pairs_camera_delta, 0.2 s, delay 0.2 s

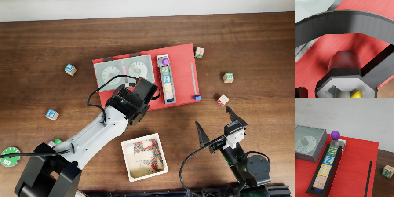R 196 57 735, -42 -83 35, 90 -43 8, 99. L -60 12 857, -11 -16 98, 81 56 18, 71. Camera 895, 1 -36 -93

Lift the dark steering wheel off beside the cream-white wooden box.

R: position x=+0 y=+0 z=+0 | L: position x=+1 y=+2 z=-1 rotation rx=-0.4 ry=+0.7 rz=+0.1 grip=-1
